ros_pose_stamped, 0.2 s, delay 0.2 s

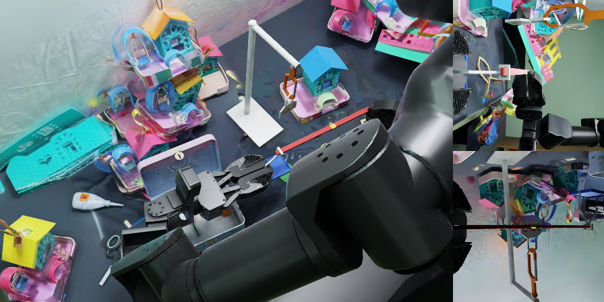R 168 -166 162, 88 47 6, -3 -8 100, 4. L 246 96 143, -26 -96 -9, -97 26 1, 3. Camera -22 469 1084, 33 -33 -89, -70 -71 0
right_pose: {position: {x: 0.1684, y: -0.1658, z: 0.1622}, orientation: {x: 0.371, y: 0.576, z: 0.635, w: 0.358}}
right_gripper: {position: 0.0042}
left_pose: {position: {x: 0.2462, y: 0.0955, z: 0.1430}, orientation: {x: 0.453, y: -0.583, z: 0.408, w: 0.536}}
left_gripper: {position: 0.0029}

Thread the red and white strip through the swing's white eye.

right_pose: {position: {x: 0.1728, y: -0.1488, z: 0.1635}, orientation: {x: 0.371, y: 0.576, z: 0.635, w: 0.358}}
right_gripper: {position: 0.0000}
left_pose: {position: {x: 0.2393, y: 0.0682, z: 0.1407}, orientation: {x: 0.454, y: -0.583, z: 0.408, w: 0.536}}
left_gripper: {position: 0.0000}
